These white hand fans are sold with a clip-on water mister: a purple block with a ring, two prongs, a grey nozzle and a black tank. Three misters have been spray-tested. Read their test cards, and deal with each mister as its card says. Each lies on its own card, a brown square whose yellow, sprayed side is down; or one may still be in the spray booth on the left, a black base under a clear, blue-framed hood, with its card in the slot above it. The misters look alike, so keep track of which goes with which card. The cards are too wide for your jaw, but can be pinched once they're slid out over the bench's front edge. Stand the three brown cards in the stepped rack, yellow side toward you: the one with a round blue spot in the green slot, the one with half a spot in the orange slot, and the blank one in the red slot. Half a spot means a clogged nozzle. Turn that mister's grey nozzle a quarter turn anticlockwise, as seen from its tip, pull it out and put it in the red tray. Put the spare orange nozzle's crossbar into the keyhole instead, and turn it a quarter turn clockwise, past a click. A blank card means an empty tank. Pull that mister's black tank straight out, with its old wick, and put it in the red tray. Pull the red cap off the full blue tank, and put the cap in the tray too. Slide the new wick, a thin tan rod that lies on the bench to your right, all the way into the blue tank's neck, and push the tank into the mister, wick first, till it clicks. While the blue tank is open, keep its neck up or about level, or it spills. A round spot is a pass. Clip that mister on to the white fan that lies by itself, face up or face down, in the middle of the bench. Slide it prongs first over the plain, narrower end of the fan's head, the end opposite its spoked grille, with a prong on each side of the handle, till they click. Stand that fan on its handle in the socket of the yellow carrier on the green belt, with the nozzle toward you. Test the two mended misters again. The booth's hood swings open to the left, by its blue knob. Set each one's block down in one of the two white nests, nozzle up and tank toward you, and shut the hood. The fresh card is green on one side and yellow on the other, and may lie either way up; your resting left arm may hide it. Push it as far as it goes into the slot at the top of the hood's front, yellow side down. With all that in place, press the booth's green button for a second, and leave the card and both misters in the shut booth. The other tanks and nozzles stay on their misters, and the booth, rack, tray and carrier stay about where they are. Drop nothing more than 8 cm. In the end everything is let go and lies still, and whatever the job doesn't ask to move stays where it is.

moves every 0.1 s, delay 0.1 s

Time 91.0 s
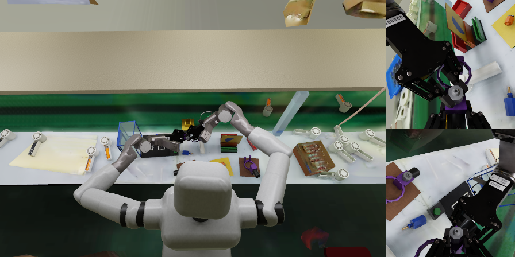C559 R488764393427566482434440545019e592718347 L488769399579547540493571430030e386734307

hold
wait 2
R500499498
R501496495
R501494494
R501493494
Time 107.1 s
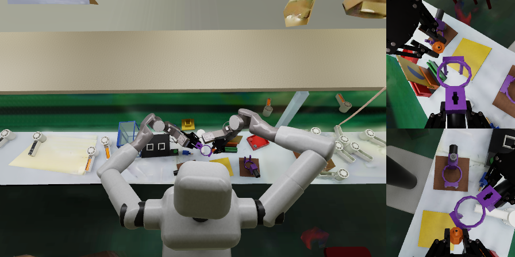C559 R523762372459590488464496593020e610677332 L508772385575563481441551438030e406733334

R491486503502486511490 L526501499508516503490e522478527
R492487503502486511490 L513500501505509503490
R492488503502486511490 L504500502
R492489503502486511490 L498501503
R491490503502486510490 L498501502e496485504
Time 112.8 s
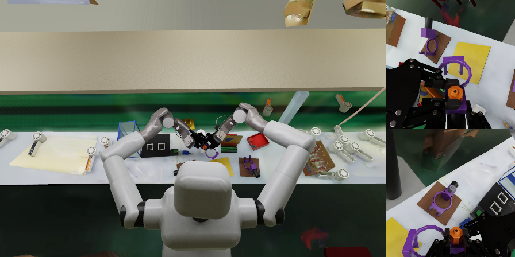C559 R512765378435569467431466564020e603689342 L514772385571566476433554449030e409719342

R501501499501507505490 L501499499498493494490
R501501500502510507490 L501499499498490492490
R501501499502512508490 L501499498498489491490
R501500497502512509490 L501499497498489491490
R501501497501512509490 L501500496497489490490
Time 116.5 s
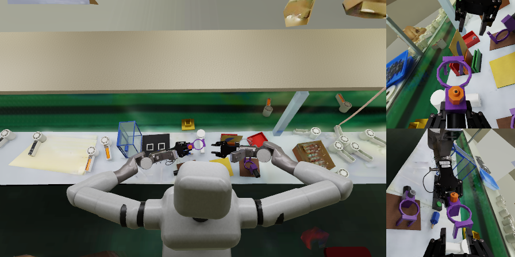C559 R523760375409532525500438579032e631702306 L492775386587523545528551419030e381726305

L468505496495489497490
L468506496495489497490
L466507497494487497490
L473506497495489498490
L473506497495488497490
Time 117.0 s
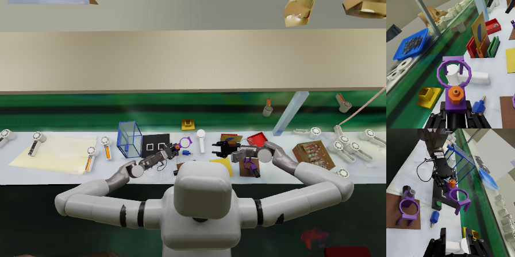C559 R523760375409532525500439579032e631702304 L475777386576523561549542424030e377720296

L468506497494485496490
L478506496495491498490
L480506497495490497490
L473506499494485496490
L469509496493483496490
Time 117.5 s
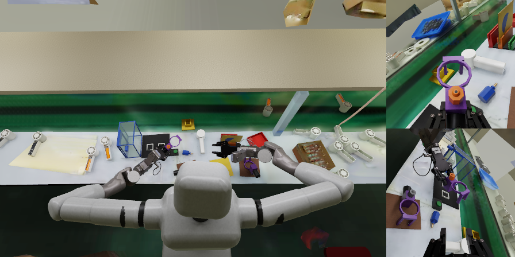C559 R523760374409532525500439579032e631702304 L459780386559526577570530436030e375715290

L470508496493483495490
L472508496493484495490
L474508497493484496490
L477508498493483496490
L480507498494483495490
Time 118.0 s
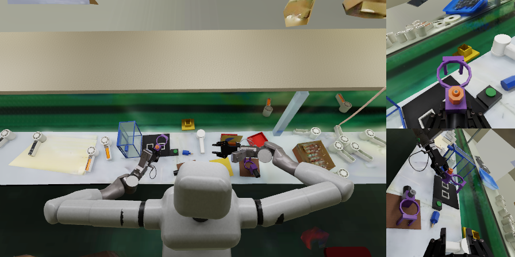C559 R524760374409532525500439579032e631702304 L444784386536532587588518456030e374713288

L484507497494484495490
L487507497493484495490
L491506499493484495490
L494505500494484495490e504518503
L496504501495484495490e505522504
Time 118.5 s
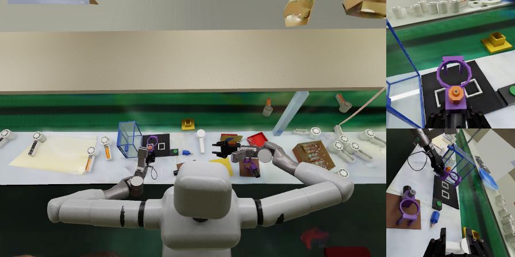C559 R523760374409532525500439579032e631702304 L434789386507543590599507488030e375717289

L495506500494483495490
L499506503496489496490
L502503507499496497490
L498504507500497499490
L497504506500497500490
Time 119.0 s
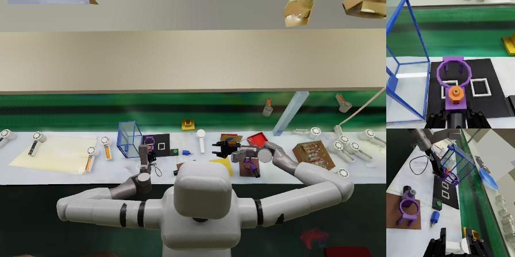C559 R523760374409532525500439579032e631702304 L433793386495549587600501505030e377724292

L499505506499498499490
L498504506499498499490
L498502506500498500490
L499500504
L500499502
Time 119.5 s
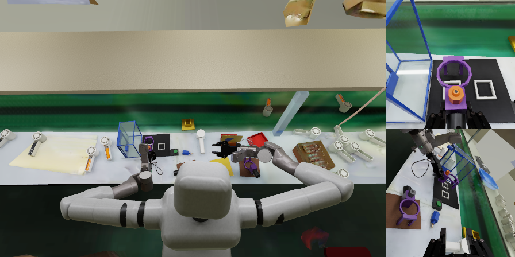C559 R523760374409532525500439579032e631702304 L432795388492551586600501509030e378727293

L499499502
L500499502
L500498502
L500498502
L500498501
L500498501
L500498501
L500498501
L500498501
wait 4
L498503508
L496505515
L495505515
L496504512
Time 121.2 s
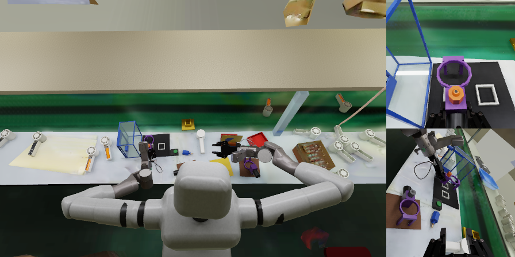C559 R523760374409532525500439579032e631702304 L431796392492551586600501509030e379728294

L498503509
L498503507
L498503507
L498504507
L498504507500501500490
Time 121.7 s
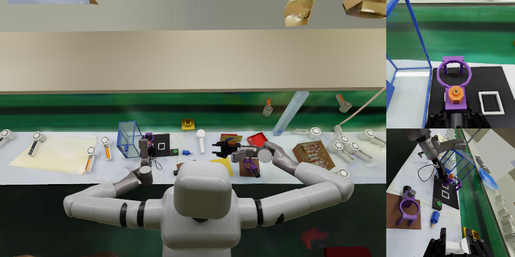C559 R523760374409532525500439579032e631702304 L430797396492550586600501509030e380729296

L498504507
L498502504
L500501502
hold
hold
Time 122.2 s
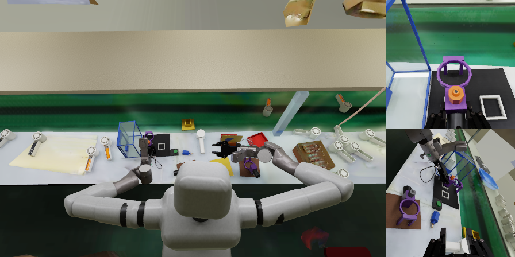C559 R523760374409532525500439579032e631702304 L430798398493550586600501508030e380730297

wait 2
L499504500
L499506500
L500508499
L501509498
L501507498
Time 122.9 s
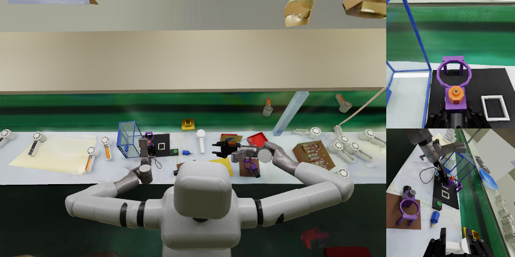C559 R523760374409532525500439579032e631702304 L430799399492550586600501509030e381731297

L501506498
L501506497
L500506497
L500505497
L500505497
L500505497
L500505497
L500505497
L500505497
L500505497
L500505497
L500505497
L500505497
L500503497
L500500496
L500498496
L501495497
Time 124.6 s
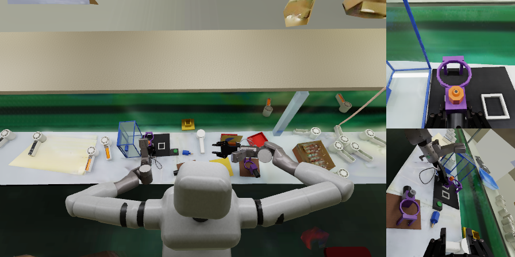C559 R523760374409532525500439579032e631702304 L430800399492550586600501509030e381731297

L501500498
L500504499
L500506499
L501508498
L501507498
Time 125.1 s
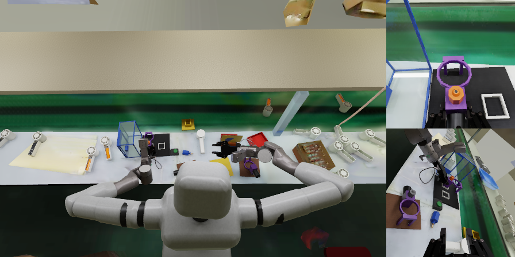C559 R523760374409532525500439579032e631702304 L430800399492550586600501509030e381731297

L501505497
L501503497
L501503498
L501503498
L501503497
L501503497
L500503497
L500503497
L501503497
L501503498
L500503498
L500503497
L501503497499500500515
L501503497499500500515
L501503498499500500513
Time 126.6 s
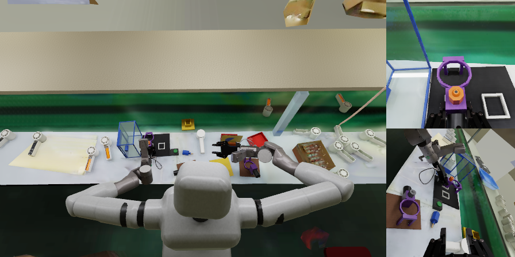C559 R523760374409532525500439579032e631702304 L430800399492550586600501509036e381731297

L501503498
L501502498
L501502498
L500502498
L501502498
L501502498
L501502498
L501502498
L501502498
L501502498
L500501499
L500501499
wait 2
R511502501496504497528 L502493487
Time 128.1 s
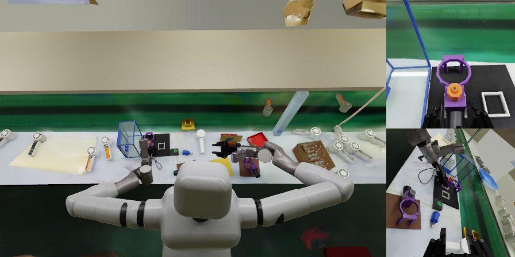C559 R523760374409532525500439579032e631702303 L430801398492551586600501509044e381731297

R521505502493509494528 L504485474
R521504502494509495517 L505485474
R524504501493510494500 L514485485500507500500
R530506502490512492500 L524483492499513500500
R532504503491513492500 L528482499499516501500
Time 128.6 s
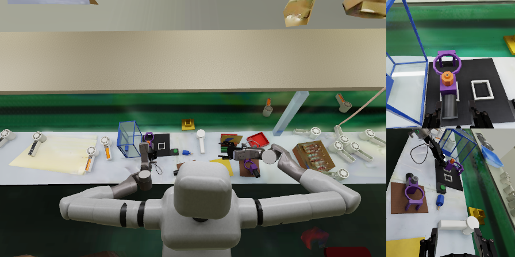C559 R536764374419548534508452587059e634703292 L436794388500552586600501499044e378725293

R531503503492513492500 L531481505500518500500
R519501502495508495500 L519486506500511500500
R518501503495508495500 L518485507500511501500
R525506502492511493500 L528484507500516501500
R518502502495508495500 L518486507501511500500
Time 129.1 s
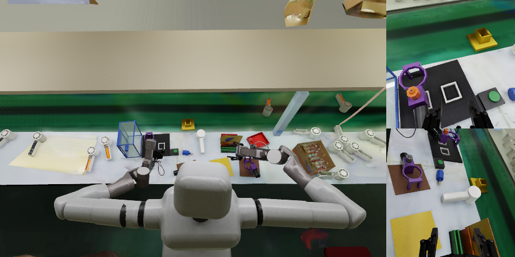C559 R548767375431561540518462590059e634705282 L449788389521554582597501475044e376720292

R518502502495508495500 L518486507501511500500
R524506501492510493500 L526484507500515501500
R517503501494507495500 L517485508501510501500
R516503502494509499500 L518485508501511501500
R522507502492513501500 L527485507499516501500
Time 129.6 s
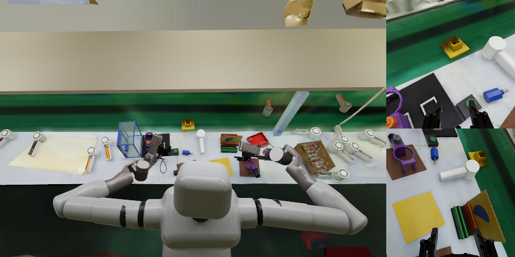C559 R558770375444572541531472591059e634706277 L462782390540555573587501451044e376719295

R517505502495510501500 L518486509501511500500
R517505503495510501500e500495496 L518485510501510500500
R522508502492513501500e500494496 L526485507499515501500
R518510500493510500500 L520484509501511500500
R516508500493510501500 L518485510502511500500e505510511
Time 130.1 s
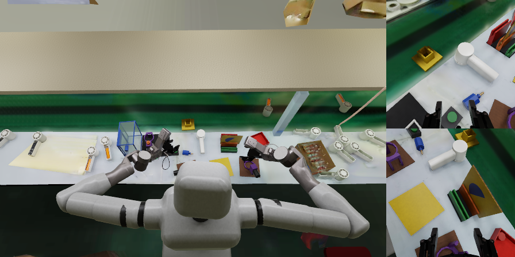C559 R567772375450575543548483586059e634705275 L473777392555557561574500433044e378720299

R520509501492513501500 L526485507500515501500e508512517
R516507502495510500500 L519487508500510500500
R513507501494510501500 L519485509501511500500
R515509500491513501500 L526485508500515501500
R512507501494509500500 L519487508500510500500
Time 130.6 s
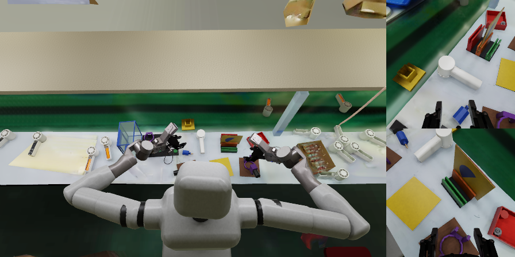C559 R576777375458580542567497574059e633706274 L487770393569558543553500415044e381724306

R509506502494510499500 L506493506501503500500
R511510501492514498500 L499499503
R509510501491515496500
R506510500491515494500
R501509500492514494500
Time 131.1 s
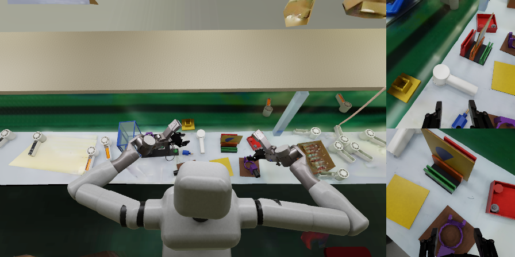C559 R581782375472588539584503555059e634705280 L488768395570557542551500414044e383725310

R499509499491514494500
R498509499491514493500
R498509500491513493500
R499510499494508496500
R500509500497504497500
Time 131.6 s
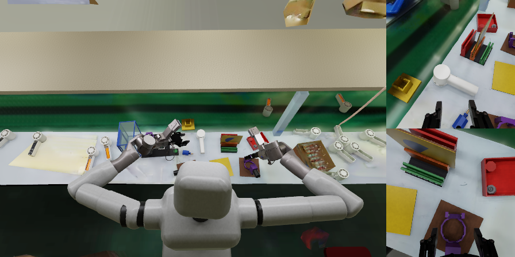C559 R581785374488594531594502533059e634703291 L488768395570557542551500414044e383725310

R501510499498503498500
R500509500498502499500
R500509499497503499500
R500509499498503498500
R500506499
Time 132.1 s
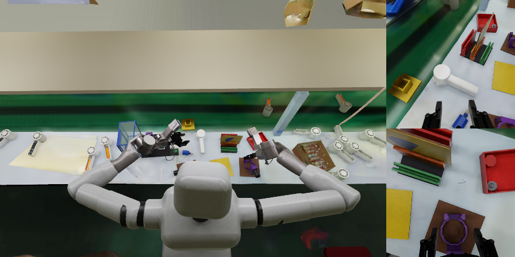C559 R581789375492596528596500527059e633702296 L488768395570557542551501414044e383725310

R500504499
hold
hold
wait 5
R499509503
R498516507500499500500
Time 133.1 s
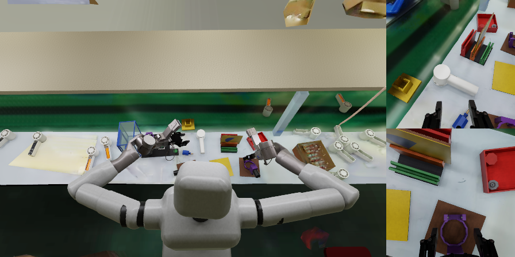C559 R580791375493596527596500527059e633702298 L488768395570557542551501414044e383725310

R497516504
R498514503
R498512502
R498511502500499500500
R498507501
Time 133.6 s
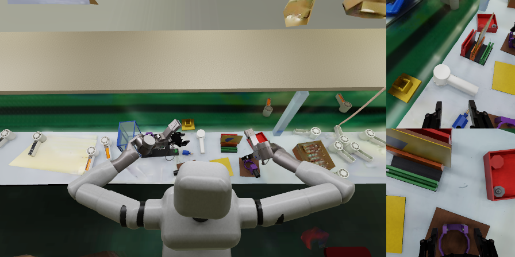C559 R580798377493596527596499528059e631702303 L488768395570557542551501414044e383725310

R499506500
R499506501
R499507502
R498508502
R499506501
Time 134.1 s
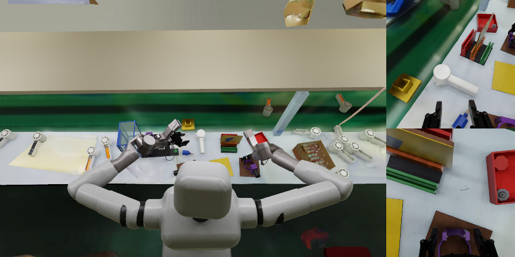C559 R579801379493596528596499528059e631703305 L488768395570557542551501414044e383725310

R499503499500500501460
R499500499500500501460
R500500499500500500460
R499500499500499500460
R499500499500500500460
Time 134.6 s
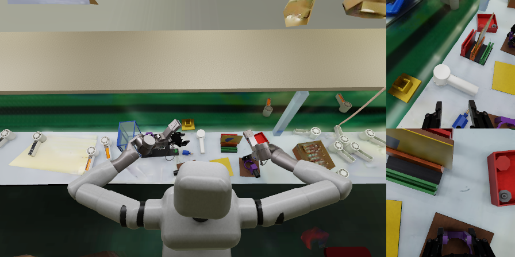C559 R579803379492596528596500528041e631703306 L488768395570557542551501414044e383725310

R500500499499500500460
hold
hold
hold
hold
R498485500 L499501495495498494500
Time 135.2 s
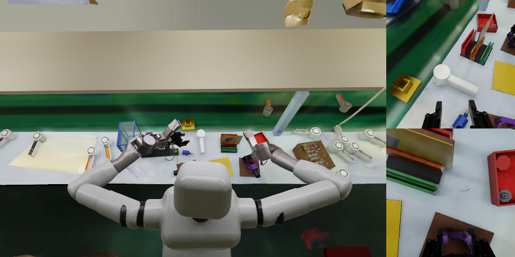C559 R579803379493596527596499528041e631703306 L488768395570557542551501414044e383725310

R497471500 L498501490490496488500
R488472506505504508490 L495503489488495486500
R481481506506507515490 L495503489488495486500
R479488502505508517490 L495503489488495486500
R478489503506509517490 L495503489488495486500
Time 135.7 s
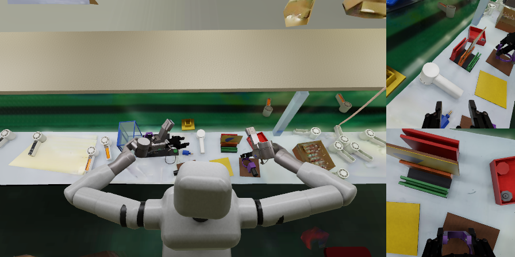C559 R573793380479592533597514521041e632703299 L488768389580547536553470421044e380725305

R477491501505509517490 L495504489488495487500
R477491501504508517490 L495504488488496487500
R477492500504508516490 L495503488488496486500
R478492500504509516490 L494503489488495486500
R477493499504508517490 L495503489488495487500
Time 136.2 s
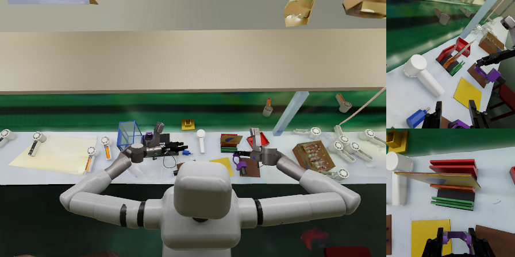C559 R562788381461580546591539510041e633704294 L487769383588535533548443433044e379724300

R477493500504508517490 L495504488488495487500
R477493499504508516490 L495504488488495486500
R477492499504508516490 L495505488487495486500
R477493498504508517490 L496505487487495487500
R476493498504508517490 L496505487488495487500
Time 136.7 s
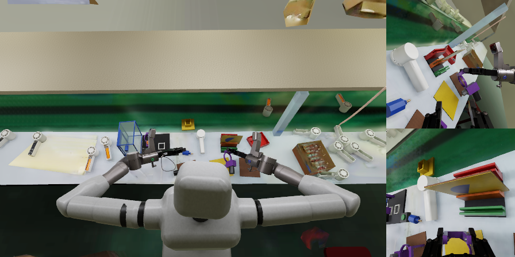C559 R549782384446558562574567501041e633705294 L484769377592518535533417455044e377723295

R476494498504507516490 L496505487488496486500
R475494498504507516490 L496505487488496486500
R475494498503507516490 L495505488488495487500
R474494497503507517490e493517519 L496505487487495487500
R475493498504507517490e491522520 L496505487487496486500
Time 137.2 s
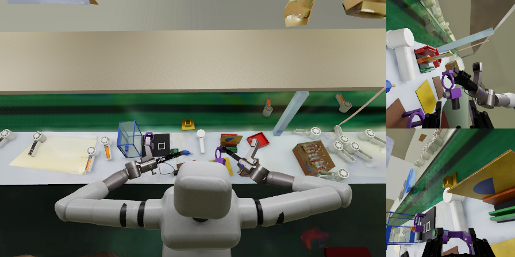C559 R537777385443534575551586500041e631709302 L483770371592503540513403477044e377724291

R476495497504508517490 L497505486488496486500
R475495498504508516490 L498505492492497493500
R474494498504507516490 L500503496497499498500
R474492499504507517490e483540509 Le501503496
R475492499504507517490e482545501
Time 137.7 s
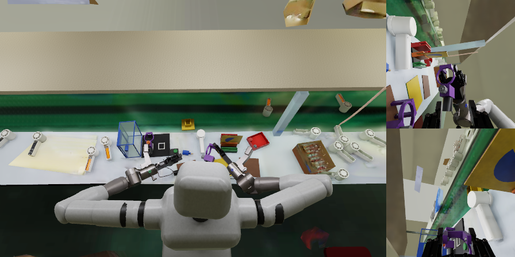C559 R527773386447512584526597503041e625722312 L482771368590497543502401489044e377724290

R477494499503508517490
R477495500504508517490
R475494502503506513490
R477497503501504508490e478535492
R482496503501503505490e483527490
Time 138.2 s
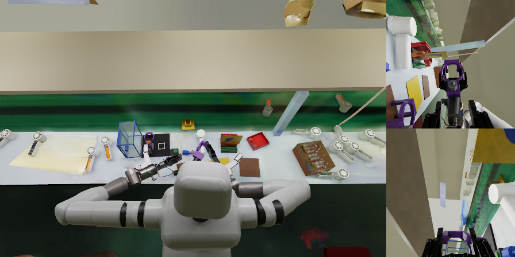C559 R515769387457492590500600509041e614742313 L482771368590497544502401489044e377725289

R487500503500502503490
R489500504
R490497505
R492496504e493512491
R493496503e494513487
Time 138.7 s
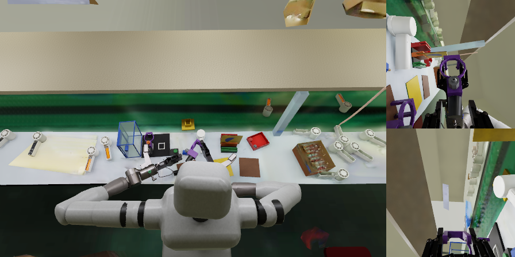C559 R508769389459490591497600509041e608749312 L482771368590497544502401489044e377725289

R496501503
R494499503
R493497503
R496497502e495510488
R499498501e498509486
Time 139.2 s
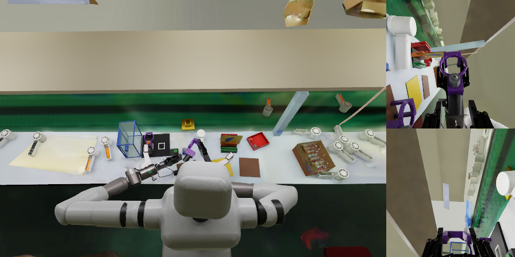C559 R505769390459490591497600509041e605753310 L482771368590497544502401489044e377725289

R503501500
R501499500
R500498501
R500498501
R500498501
R501498501
R501498501
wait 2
L509499504499500501500
L516498507499499501500
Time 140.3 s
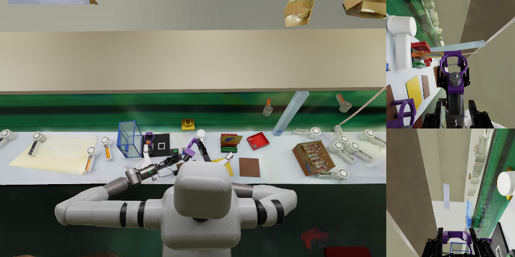C559 R505769391459490591497600509041e604755307 L482771368590498544502401490044e377725289

L516494507500499500500
L513496506
L510497507
L508497506
L505498505
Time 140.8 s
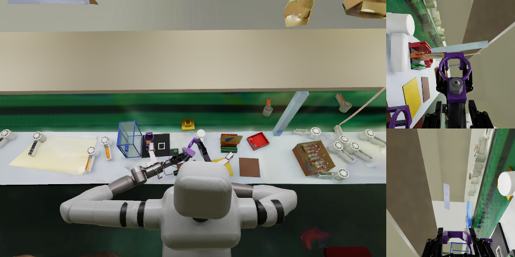C559 R505769391459490591497600509041e604755307 L489770370590499544503401490044e379729291

L504499505
L504500505
L505500506
L505500506
L503500504
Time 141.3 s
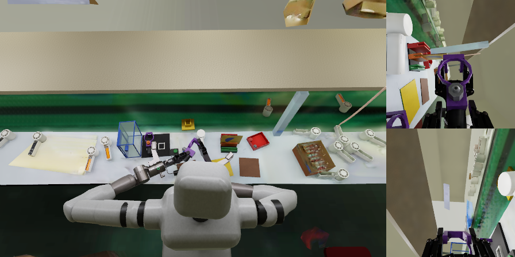C559 R505769391459490591497600509041e604755307 L493770372590499544503401490044e380732292

L500500503500499500460
L498500502499499500460
L499500501499500500470
L499500501500500500471
L499500501500500500471
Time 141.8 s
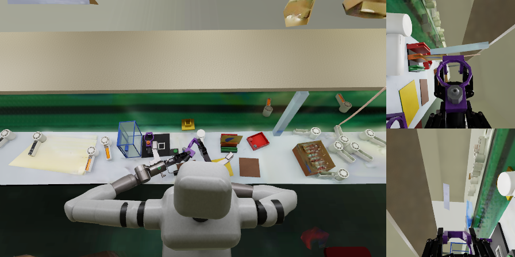C559 R505769391459490591497600509041e604755307 L493770372590499544503400491030e381733293

L498500501500499500471
L498500501
L499500501
L499501502
L499501502
L499501501
L498500501
L498500501
L499501501
L499501501
L498501501
L498501501
L499501501
L499501501
R500500499500500500519 L498501501
R499500499500500500519 L498501501
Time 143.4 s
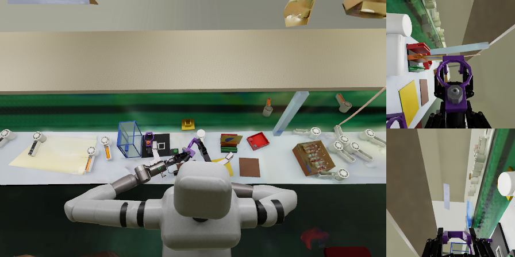C559 R505769391459490591497600510042e604755307 L493770372589499545503400491030e381732293

R500500500500500500516 L499501501
R500502500 L499500502
L499500501
R500502500
R500502500
R500502500
R500502500
R500502500
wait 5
R507502486
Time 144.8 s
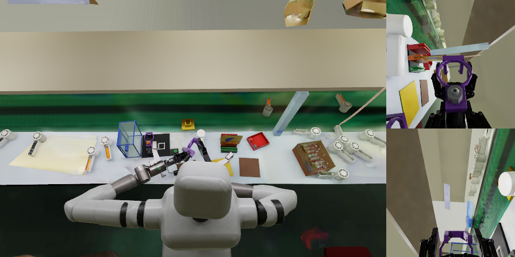C559 R505768391459490591497599510058e605755306 L493770373589499545503400491030e381732293

R513504473
R513505473
R514505483502497494468e517491483
R516504490505494488468e523482488
R521506498506493485479
